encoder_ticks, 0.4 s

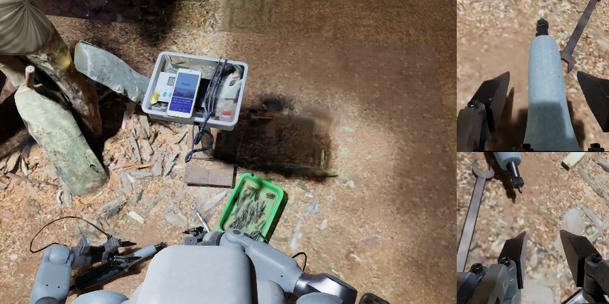R joints -49 70 -35 81 -26 -12 -25, 320 149 84, 24 65 -72, 90 13 42, 32. L joints 69 -48 -16 -48 -17 -22 69, 268 339 52, 22 -75 -62, -85 -46 25, 62. Camera 5 -46 1545, 42 2 -91, 2 -100 -1
1486,2850,1651,2969,1749,1910,1760,32,2832,1507,1861,1506,1855,1801,2837,62

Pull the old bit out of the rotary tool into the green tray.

1545,2920,1593,2869,1704,1950,1721,24,2828,1516,1889,1506,1835,1798,2827,61
